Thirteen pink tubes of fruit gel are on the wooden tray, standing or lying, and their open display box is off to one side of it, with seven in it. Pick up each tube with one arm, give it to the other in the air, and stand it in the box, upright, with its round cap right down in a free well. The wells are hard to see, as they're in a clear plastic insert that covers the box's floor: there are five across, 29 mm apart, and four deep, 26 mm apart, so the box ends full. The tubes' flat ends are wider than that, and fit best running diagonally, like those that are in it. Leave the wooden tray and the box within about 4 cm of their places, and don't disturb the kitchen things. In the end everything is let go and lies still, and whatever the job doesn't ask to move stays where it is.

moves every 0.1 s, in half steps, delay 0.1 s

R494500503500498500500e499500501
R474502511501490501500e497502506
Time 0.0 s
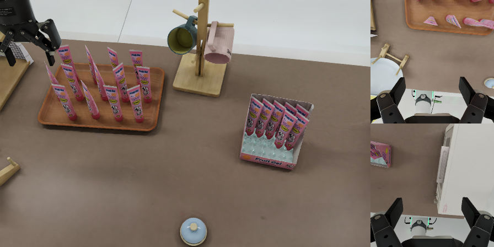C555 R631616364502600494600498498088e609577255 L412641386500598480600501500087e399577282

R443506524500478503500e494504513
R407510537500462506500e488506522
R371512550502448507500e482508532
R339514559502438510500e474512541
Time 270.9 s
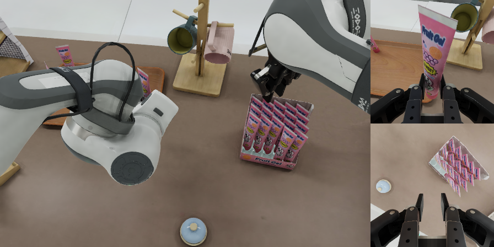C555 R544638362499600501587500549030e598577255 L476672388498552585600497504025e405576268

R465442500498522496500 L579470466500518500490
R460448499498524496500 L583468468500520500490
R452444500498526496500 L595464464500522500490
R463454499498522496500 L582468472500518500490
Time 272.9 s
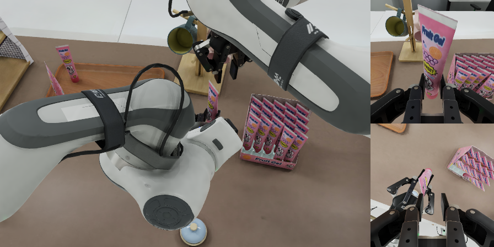C555 R519624362499600501596500530030e579584263 L515657365525548584596496474025e407576263

R506496497 L544488502497514500490
L541486505497514500490
L537488507497512500490
L532490510497510500490
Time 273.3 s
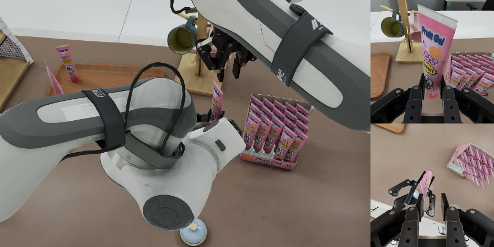C555 R520624362500600500596500527030e579584264 L518655363528548583596496471025e407576263

L527492511497508500490
L526494510497508500490
L525494512497508500490
L525494512497508500490
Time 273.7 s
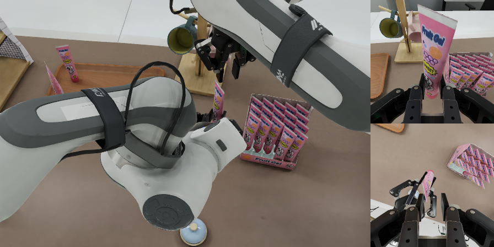C555 R520624362500600500596501527030e579584264 L518655363528548583595496470025e407576263

L522496512
L519502509
L514506505
L510508501
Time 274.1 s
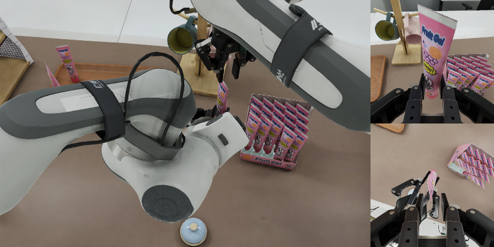C555 R520624362500600500596501527030e579584264 L521653365531549582594495467025e407576264

L504504498
hold
L498496496
L498494496
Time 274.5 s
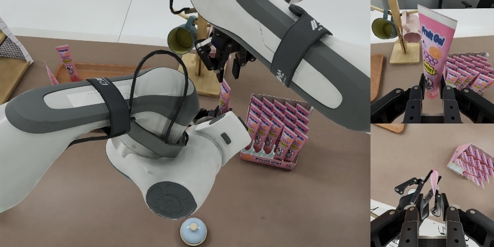C555 R520624362500600500596500527030e579584264 L522655365531550581594495467025e408576266

L497496497
L497496497
L496496499
L496496499
L494496500
L494496500
L494496500
L494496500
L496496499
L496496499
L496498499
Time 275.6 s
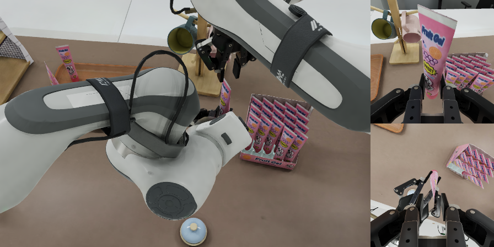C555 R520624362500600500596500527030e579584264 L522654365531550581594495467025e408576266

L496500499
L496502499
L496502499
L496502499
R500508503500492497500 L496502499
R500514503498486496500 L496502499
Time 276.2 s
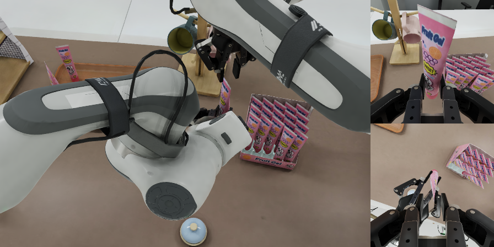C555 R520624362500600500596500527030e579584264 L522654365531549581594495467025e408576266

R500522506498480493500
R498528509498476493500
R498532511500482494500
R496534513501488496500
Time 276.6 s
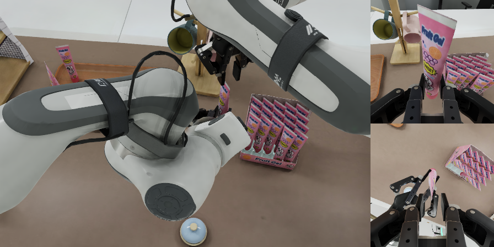C555 R520625361502600499593498535030e579584263 L521654365531550581594495467025e408576265

R495528514501494499500
R494526516
R495524514
R495522514
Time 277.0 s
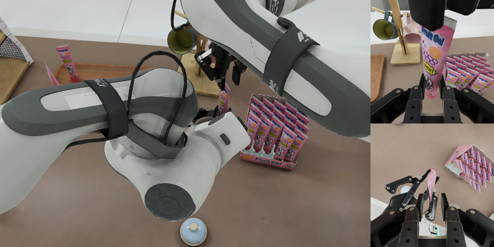C555 R521628361504600498592497538030e579584263 L521654365531549581594495467025e408576265

R496520513
R495520512
R496518510
R496516510
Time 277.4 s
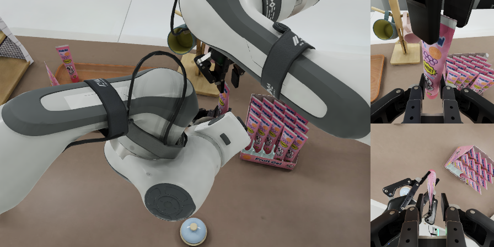C555 R521631362504600498592497538030e579584263 L521654365531549581594495467025e408576265

R498512509503498500482
R498508509503498500482
R498504509503498503483
R496502510
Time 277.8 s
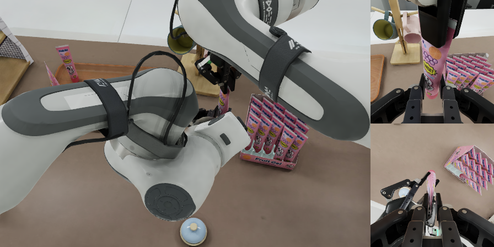C555 R521632362505600498592496538014e579584263 L521654365531549581594495467025e408576265

R496502510
R498502509
R499504507
R499502504
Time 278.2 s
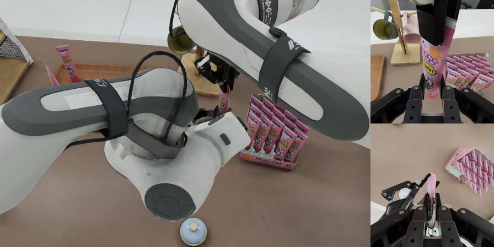C555 R520633362504600499592496539012e579584263 L521654365531549581594495467025e408576265

hold
hold
hold
R500500500500500500488
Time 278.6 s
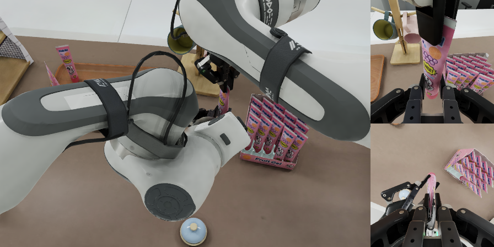C555 R520633363504600500592497539012e579584263 L521654365531549581594495467025e408576265

R500500500500500500488
R500502500500500500488
R503502500499502499494
R503502500499502499495
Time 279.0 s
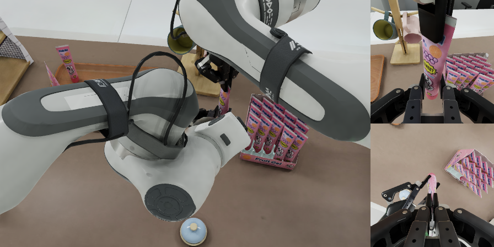C555 R520633363504600500592497539005e579584263 L521654365531549581594496467025e408576265

R503502500499502499495
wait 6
L500502500500500500533
L500500500500500500533
L500500500500498500533
R496500504 L500500500500500500523
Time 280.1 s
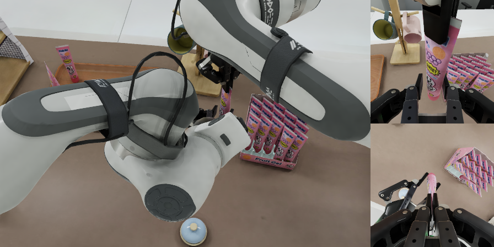C555 R521633362504600499592496539005e579584263 L521654365531549581594495467041e408576265

R490498505 L501500499500500500509
R487498502
R487496502
R487496502
R489494503
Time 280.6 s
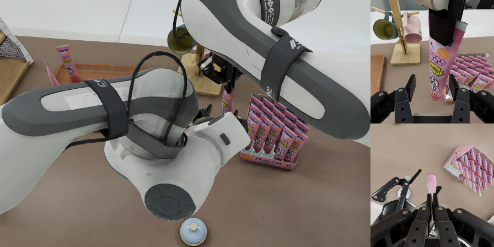C555 R521633362505600498592496538005e579584263 L521654365531549581594495467058e408576265

R490494505
R493496505
R494498503
hold
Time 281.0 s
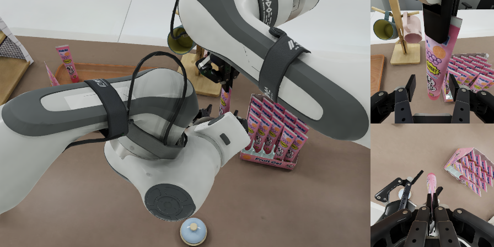C555 R520633363505600499592496539005e579584263 L521654365531549581594495467058e408576265

hold
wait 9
R506500508 L497494492
R509500517 L492490482
R527510524500494500495 L477480469500498500500
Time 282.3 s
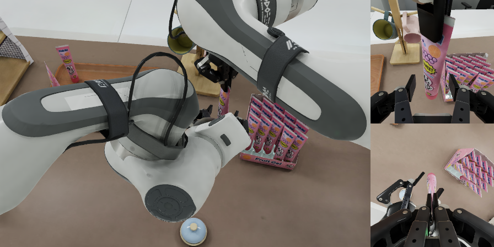C555 R520633363504600499592496538005e578584263 L522654364531549581594495467058e407576265

R543522530501490501495 L461474457500496500500
R561540523501482501495 L436482469499492501500
R575556506500476500495 L417494484500488503500
R584564487499472501495 L407504502500486506500
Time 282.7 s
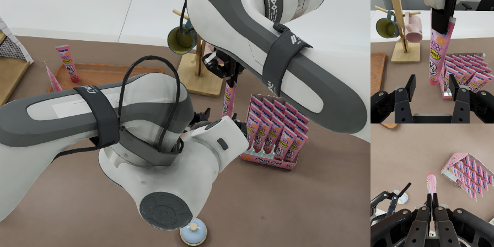C555 R523634367504600501592496539005e579584264 L520652361531549581595493468058e406576261

R593564471500468500495 L402516519497484506500
R597562461500466500495 L400524530496482504500
R600562455500466500495 L398528538494482503500
R577546457500472500495 L422520526496486502500
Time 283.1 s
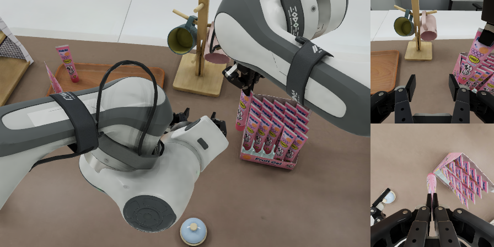C555 R535644369503600501587497549005e586581261 L507654364523550584597496476058e402575256

R574550460503472500495 L423520525496486502500
R575554462504470498495 L421520525497486500500
R580562465504466498495 L409522531497484500500
R565548467501472499495 L428516523499488499500
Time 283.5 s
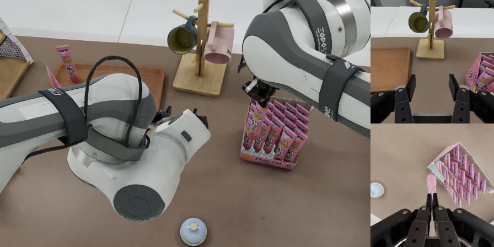C555 R544651366502600501582498557005e594578257 L497658369516552584599497484058e401575256

R555548472501476499495 L426514525499488499500
R546546479503480497495 L425516526500488500500
R545552484503480497495 L414520533500486500500
R538542485503482497495 L430514523500488500500
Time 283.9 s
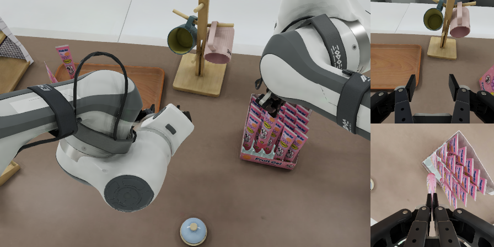C555 R550658365501600501579499561005e598577255 L486662373509553584600497491058e400575256

R532536489503484497495 L428514526501488499500
R528528490503486497495 L423514528501488499500
R525526493503486497495 L412520534503484500500
R522520490503488497495 L430514523501488501500
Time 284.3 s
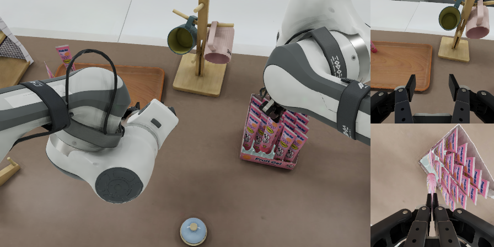C555 R552663365501600501578499563005e599577255 L478665377504553585600497497058e400575256

R521520492503488497495 L430516523500488500500
R519520493501488496495 L428518526500488500500
R521520495501488496495 L415524534501486501500
R518516495501488496495 L433520526500490500500
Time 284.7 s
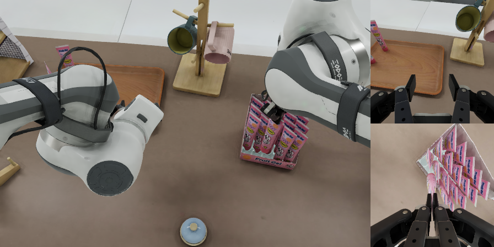C555 R554666365500600502578499563005e599577255 L466668382497553585600497505058e400575257

R517518496501488496495 L432524527500488500500
R517518496501488496495 L431528532499488501500
R517520499501488496495 L421534536499486501500
R515518498501488496495 L441530530497488500500
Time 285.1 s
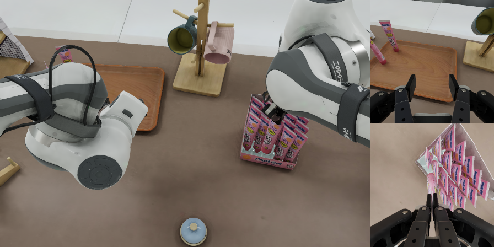C555 R554666366500600502578499563005e599577255 L456670387491552585599498512058e399575257

R515518498501488496495 L439534534497488500500
R514518496501488496495 L435536536499488501500
R514518496501488496495 L423540543499486501500
R514516496501488496495 L442536534497488500500
